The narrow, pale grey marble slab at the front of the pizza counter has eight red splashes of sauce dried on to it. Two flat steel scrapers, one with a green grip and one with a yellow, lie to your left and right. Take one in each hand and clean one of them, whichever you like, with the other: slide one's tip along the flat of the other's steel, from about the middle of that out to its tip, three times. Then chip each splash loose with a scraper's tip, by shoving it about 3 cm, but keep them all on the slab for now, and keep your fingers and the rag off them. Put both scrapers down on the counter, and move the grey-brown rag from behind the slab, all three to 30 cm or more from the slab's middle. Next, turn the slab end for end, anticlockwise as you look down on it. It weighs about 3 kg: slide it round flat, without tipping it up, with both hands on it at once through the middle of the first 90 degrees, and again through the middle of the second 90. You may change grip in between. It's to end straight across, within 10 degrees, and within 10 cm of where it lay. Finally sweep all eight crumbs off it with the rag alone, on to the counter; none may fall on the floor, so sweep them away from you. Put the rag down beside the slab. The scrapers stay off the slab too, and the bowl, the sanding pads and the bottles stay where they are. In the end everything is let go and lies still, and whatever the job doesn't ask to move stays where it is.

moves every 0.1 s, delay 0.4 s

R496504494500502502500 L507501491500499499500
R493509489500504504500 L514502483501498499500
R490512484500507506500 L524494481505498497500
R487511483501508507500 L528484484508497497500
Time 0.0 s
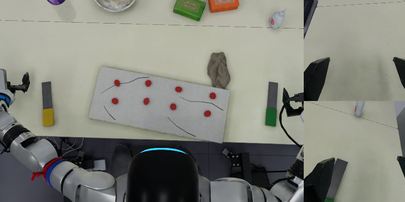C579 R608702305500549587596476514082e582684224 L399719316497552586600506500082e434680249

R486512481501508507500 L527486479507496497500
R486511481502508507500 L526487477507496497500
R487512481501508508500 L523488474506496498500
R486512482501508508500 L522490473506495498500
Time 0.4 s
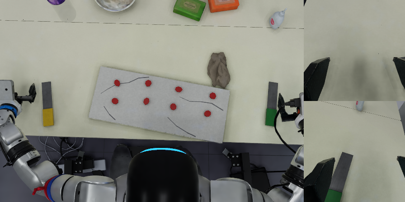C579 R605707301502550586598480509082e579686220 L404724307495555583600506502082e434687236

R487512482501508507500 L521491473505495499500
R488511483501507506500 L518492476504496499500
R489509486500505505500 L514492479503497500500
R491508489500504504500 L510494482503497499500
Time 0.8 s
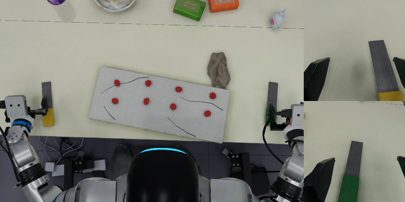C579 R601712293507550587599489499082e573691213 L414724297494552585600501506082e438692221

R492507491500503504500 L507496484502497499500
R493507492500503504500 L505497486502497500500
R494505493500502503500 L504498488501497500500
R494505494500502503500 L502498490501497500500
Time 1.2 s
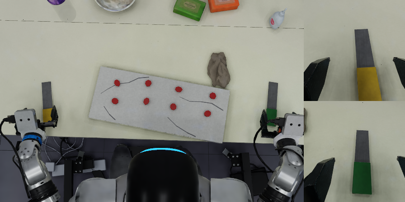C579 R597716288510549586599496490082e567694208 L422723289493549587600499509082e444695211

R494505494 L501497491
R494504495500501502500 L501498490
R494505495500501502500 L501499489
R494505495 L501499490501497500500
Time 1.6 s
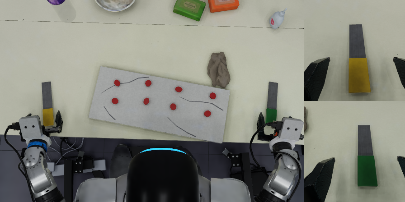C579 R596718286512549586599500487082e565695206 L425723286492548587599498510082e447695207

R495504497 L499498493
R496502498 L497498495
R497502499 L496498495
R497502499 L495499495
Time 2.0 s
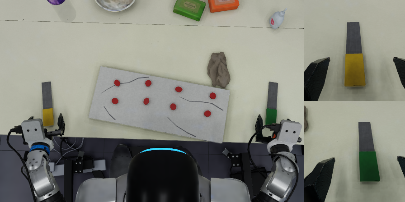C579 R595719284513549586599501485082e563695205 L427723283492548587599497511082e449695205

R498503498 L496499495
R497503498 L496499495
R498502499 L497499497
L498499498
hold
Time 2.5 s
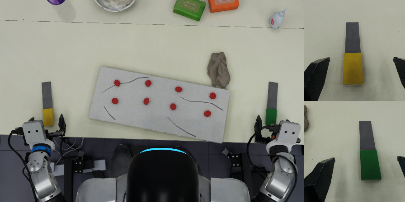C579 R594719284513549586599502485082e562695205 L427722283491547588599497512082e450695204

hold
hold
hold
R502506504501501501488 L498508503501500500488
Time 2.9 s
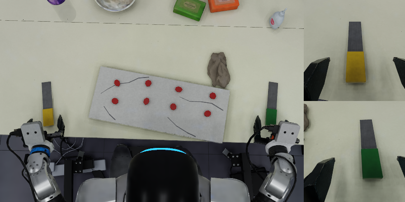C579 R594720284512549586599502485082e562695204 L426722282490547588599497513082e450695203

R505513507502501501488 L497514507502500500488
R508518509503501500493 L496521509502500500493
R508518508 L497521508
R506515507502500499500 L498518506501501501500
R505512505 L499515505
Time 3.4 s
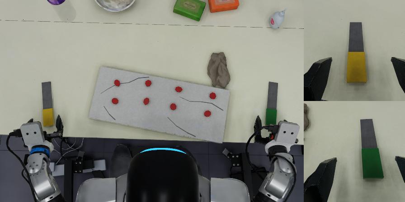C579 R594721284512549586599503484074e562695205 L426723283489546588599497514073e451695204

R504510504 L499512504
R503509504501500499500 L500511504500501501500
R502508504 L500510504
R502507504 L501510505501501501500
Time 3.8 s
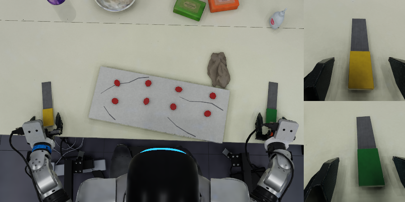C579 R596726287513546588599504483070e562698208 L424728285488543589599496515070e451698207

R502508504501499499500 L501510505
R502506503 L501508504
R501505501500500500460 L502505502500502500460
R499505499498500500460 L502503501499502500460
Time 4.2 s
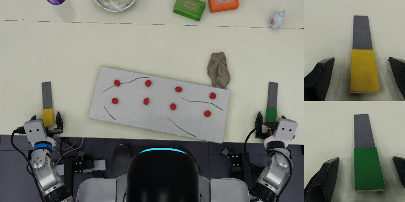C579 R598728288514545588598504483070e561698210 L423731286488542590599497515070e452699208

R498505499498500501460 L503503501499501500460
R498505499498499501462 L503503501499501500464
R498505499498499501469 L503503501499501500469
R498504499498499501469 L503503501499501500469
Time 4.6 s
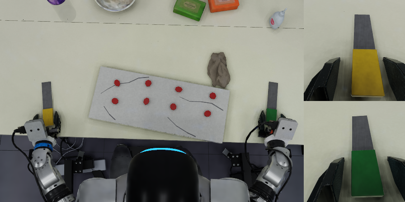C579 R599729290515542589598502483047e562699212 L423733287487541591599497515045e452700209

R498504499498500501469 L502503501499501500469
R498504499 L501503500
R498503499 L501503499
R499503499 L501503499
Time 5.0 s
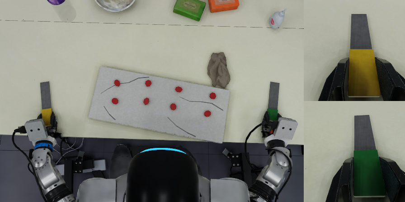C579 R599729290514542589599502483031e562699212 L423733288488540591599497515031e452700209

R499502499 L501503499
L501502499
L500502499
L500502499
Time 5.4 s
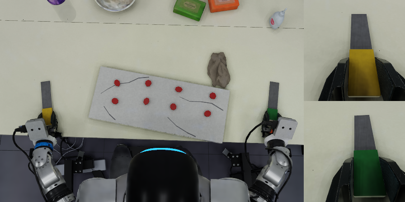C579 R599729290514543589599502483031e562699212 L423733288488540591599498514031e452700210

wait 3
R497496501499496500490 L503496500499503499490
R494491501498492499490 L505491501500506499490
R490481502497486498490 L510481502500512499490
R488472502496482497490 L511472503502516499490
R484465505497479496490 L513466504503518500490
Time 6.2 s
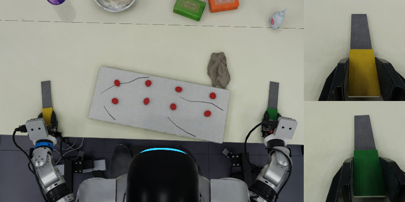C579 R598729290514543589599502484031e562699212 L423733288489540591599498513031e452700210

R482462507499478496490 L514461507506518501490
R474464506500479496490 L523469508506518501490
R467469504499480496490 L531477507506518500490
R474476504501486497490 L524484506506512500490
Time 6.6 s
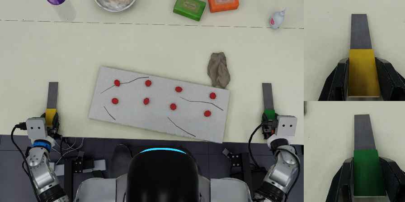C579 R594726289499552585600500501031e567695210 L427730286503546589600496498031e448697209

R473478504501485497490 L528486506506513501490
R468477504500483497490 L533487507506515501490
R473479504501486497490 L528488506505513501490
R471480503501485497490 L528489506505514502490
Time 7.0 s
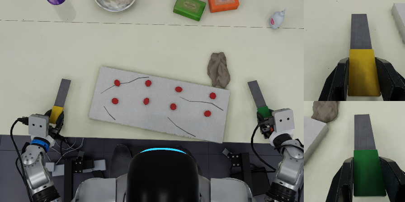C579 R586719289482557580597498522031e573690210 L434724286520545587598495480031e445694208

R467478503500483497490 L532489505505515502490
R473480503501485497490 L527489505505513502490
R471481502500485498490 L529489505505513501490
R467480502499483498490 L533490505505515501490
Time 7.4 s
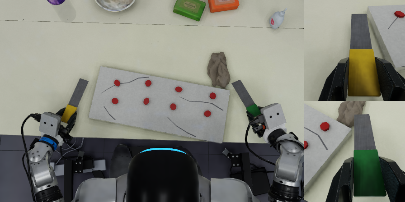C579 R574714289469562573591498541031e577686211 L446723286536543583593493464031e445693208

R472481503500486498490 L528489505506513501490
R471482501499485498490 L529489505506514501490
R467481500499483498490 L534489505506515501490
R472483501500486498490 L528490505505513501490
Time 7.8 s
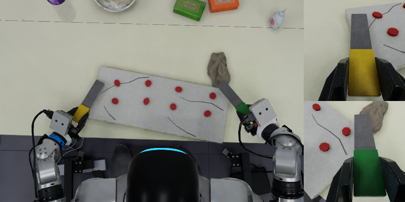C579 R564710289459565563583497556031e580683215 L456723285548543577586492450031e444693208

R471486499498486499490 L530491504505513501490
R467484500498483498490 L534491504505515500490
R473486501499486498490 L529491504505513500490
R471495498497486499490 L530492502504514500490
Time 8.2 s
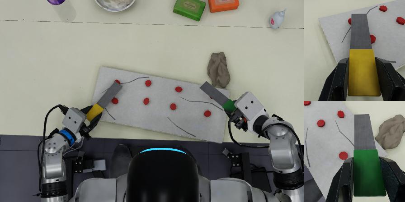C579 R552705289450569552570498571031e584679223 L466722285560541568577492437031e443694211

R468499499497485499490 L533493502504514500490
R472498501499486499490 L529493502505512500490
R477502500498489498490 L525494501504511499490
R479501501499490498490 L523493502504510499490
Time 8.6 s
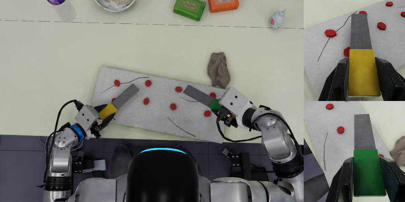C579 R542701289443573539557500582031e586676233 L476722284570540559567493426031e442695214

R479499503500490499490 L522492503505510499490
R482500502499492500490 L518494502504508500490
R486498503501494500490 L514494502504507500490
R488496504502495501490e497494511 L512494502504506500490
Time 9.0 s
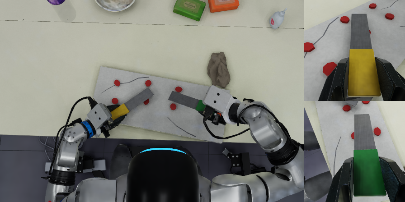C579 R532702287440576526543503590031e584675242 L485722283578540549556493417031e442696218

R490495505502495501490 L510493503504505499490
R489494506502495502490 L510493503504504499490
R488494505503495502490 L509493503504504499490
R489494505503496502490 L510493503504504499490
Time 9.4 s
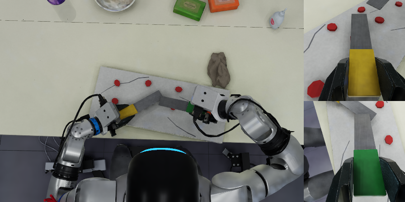C579 R526704286439577517534506594031e582675248 L490722283581540542549493413031e442697221

R492493506504497501490 L508492504504503499490
R495493507504499501490 L505492504504502499490
R497492507504499502490 L503492504504501499490
R497491508505500502490 L502491504505501499490
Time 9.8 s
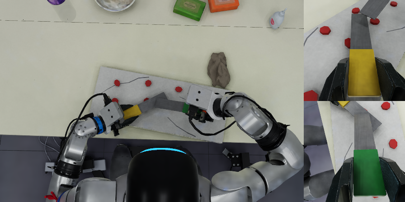C579 R523705286439578512529508596031e581673251 L493723282584540538544493410031e442697223

R497491508505500502490 L502491504505501499490
R497491508505500502490 L502491504505501499490
R498492506504500502490 L501492503504501499490
R498494505503500502490 L501494502
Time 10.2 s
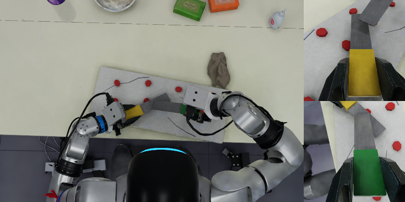C579 R522706285439579509527509596031e581674253 L495723282584540536542493410031e443698224

R499497503 L500496502
L500498501
hold
hold
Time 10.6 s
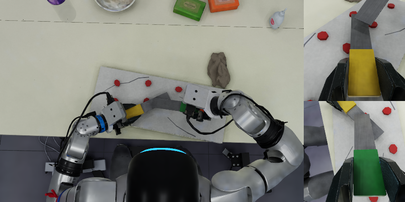C579 R521704287438578512526507596031e580673253 L495722283585539537542495409031e443698225

hold
R500510501500500498490 L499500500
R500520502499500497490 L499499500499500500490
R503521503
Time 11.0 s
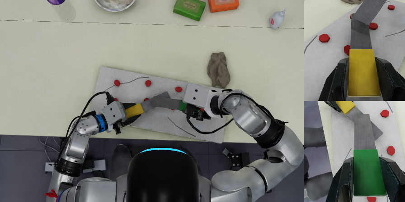C579 R521703287438577513526506596031e580673253 L495721283585538537541496409031e442698225

R505515502
R512508505
R519507508
R526506511
R528506512
